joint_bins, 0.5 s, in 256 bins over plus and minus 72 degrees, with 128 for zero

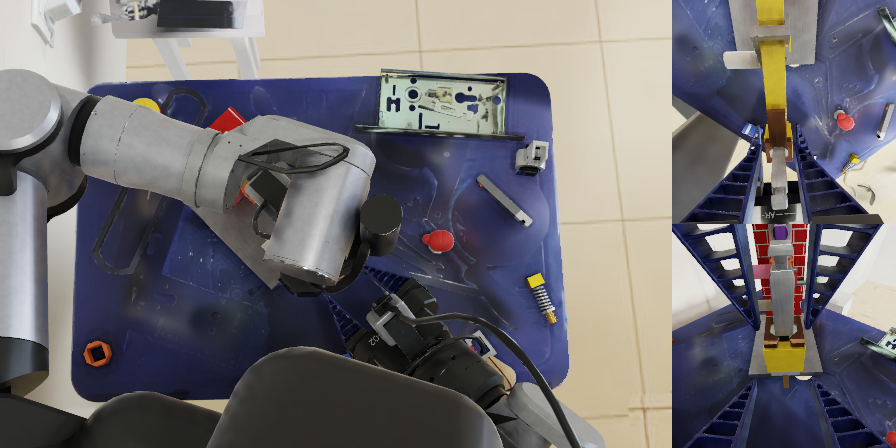R joints -11 -50 61 -117 4 8 -61, 255 19 123, 44 81 -38, 88 -48 -1, 55. L joints -75 42 -68 -117 76 89 -62, 267 38 189, -1 -1 -100, 87 -49 0, 34. Camera 138 -1 1166, 18 5 -98, 28 -96 0

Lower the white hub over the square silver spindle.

130 125 127 126 128 127 128 139 127 129 130 127 130 129 127 83
